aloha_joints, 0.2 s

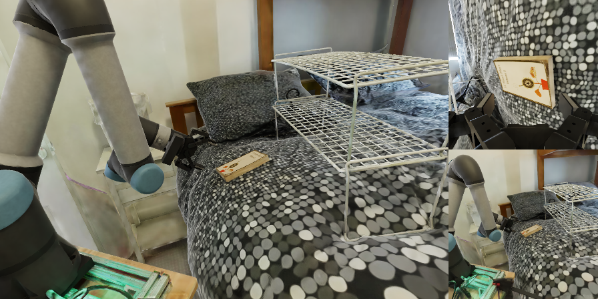R joints -206 -56 143 -228 -108 106, 479 -172 79, 53 -60 -59, -36 48 -80, 85. Camera -144 -516 424, 83 37 -42, 36 -93 -12
[-3.601, -0.979, 2.492, -3.982, -1.879, 1.855, 1.00]

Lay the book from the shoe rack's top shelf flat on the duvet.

[-3.600, -0.985, 2.492, -3.979, -1.880, 1.855, 1.00]
